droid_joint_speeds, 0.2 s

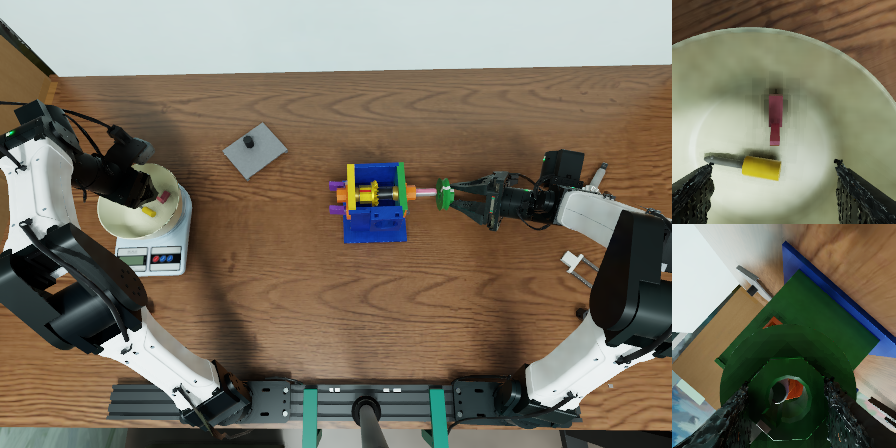R joints -12 114 58 -16 -68 61, 385 -177 86, 33 88 -35, -70 -2 -71, 34. L joints 31 120 105 -67 13 55, 390 448 127, 23 -11 -97, -41 -91 1, 49. Camera 68 33 799, 34 4 -94, 0 -100 -4

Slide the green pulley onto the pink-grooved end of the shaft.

[0.02, -0.04, -0.03, 0.08, 0.01, 0.06, 1.00, 0.00, 0.00, 0.00, 0.00, 0.00, 0.00, 0.46]
